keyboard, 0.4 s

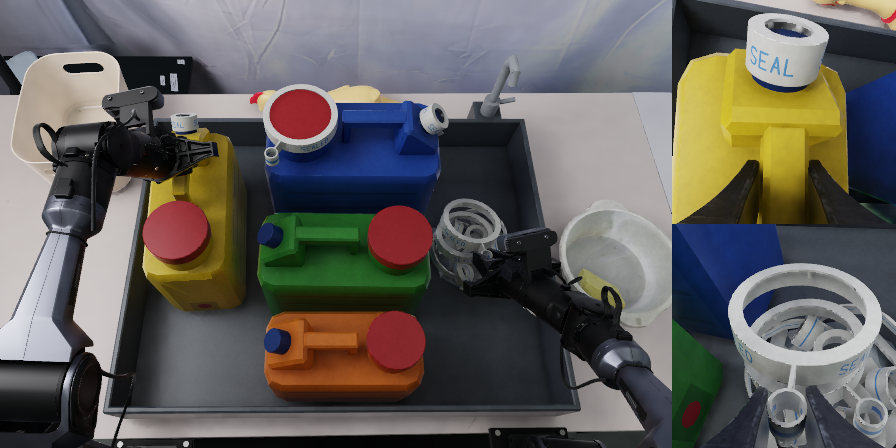R 256 793 311, -34 66 68, 94 18 30, 18. L -227 679 424, 15 87 47, 98 -20 6, 24. Camera 920, 1 91 42, 100 -1 0

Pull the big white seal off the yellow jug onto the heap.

R> f6 s1 k1 x18 L> x24
